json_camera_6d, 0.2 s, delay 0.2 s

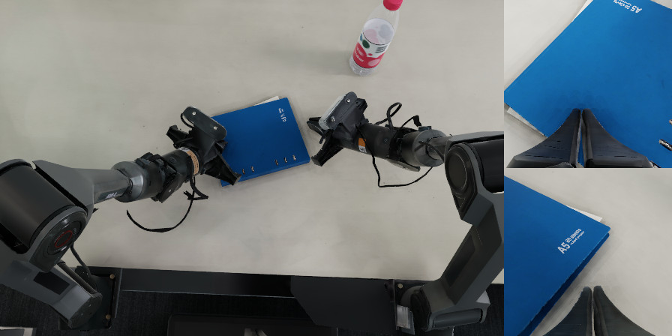R 130 -92 915, -64 -27 72, 61 -74 26, 0. L -62 -45 884, 41 -27 87, 79 59 -19, 0. Camera 865, 1 -31 -95
{"right": {"position": [0.130, -0.092, 0.915], "rotation": [-0.467, -0.612, -0.638, 0.614, -0.744, 0.263], "gripper": 0.000}, "left": {"position": [-0.062, -0.045, 0.884], "rotation": [0.466, -0.762, -0.450, 0.786, 0.590, -0.185], "gripper": 0.000}}

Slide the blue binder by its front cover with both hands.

{"right": {"position": [0.129, -0.095, 0.911], "rotation": [-0.442, -0.614, -0.654, 0.623, -0.735, 0.269], "gripper": 0.000}, "left": {"position": [-0.058, -0.048, 0.882], "rotation": [0.465, -0.754, -0.464, 0.781, 0.596, -0.186], "gripper": 0.000}}
